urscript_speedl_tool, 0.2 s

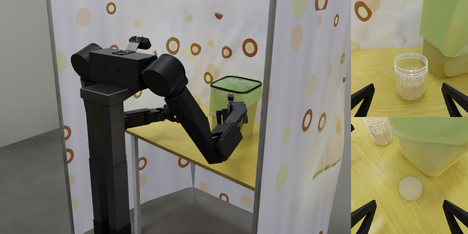R 264 689 1819, -8 67 74, 99 0 11, 99. L 34 725 2057, 82 11 56, 57 0 -83, 100. Base. Camera 838, 0 34 94, 100 0 0

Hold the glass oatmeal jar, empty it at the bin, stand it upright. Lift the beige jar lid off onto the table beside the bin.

speedl(in_tool([0.000, 0.000, 0.000, 0.00, 0.00, 0.00]), a=5) # right
rq_move(1) # right
speedl(in_tool([0.135, 0.008, -0.023, -0.02, 0.10, 0.00]), a=5) # left
rq_move(0) # left
set_base([0.000, 0.000, 0.00])
